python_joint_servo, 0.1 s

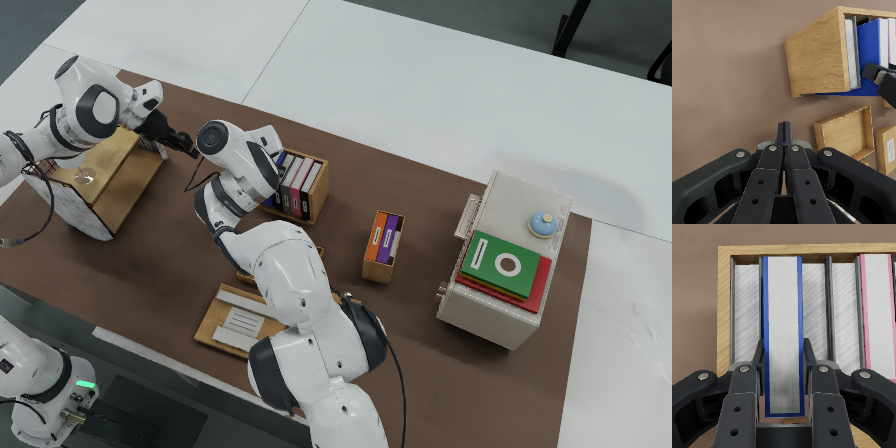R joints 41 36 1 -73 -25 127 56, 636 103 169, 48 0 -88, 0 -100 0, 27. L joints -16 -2 9 -120 -38 128 23, 591 290 201, 21 -50 -84, -14 -87 48, 1. Camera 5 -341 1189, 46 19 -87, 38 -93 0
right.servo_j([0.721, 0.624, 0.015, -1.272, -0.432, 2.211, 0.969])
right.gripper.move(0.027)
left.servo_j([-0.280, -0.039, 0.160, -2.098, -0.671, 2.229, 0.407])
left.gripper.move(0.001)

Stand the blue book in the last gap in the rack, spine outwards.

right.servo_j([0.720, 0.628, 0.015, -1.258, -0.430, 2.203, 0.960])
right.gripper.move(0.000)
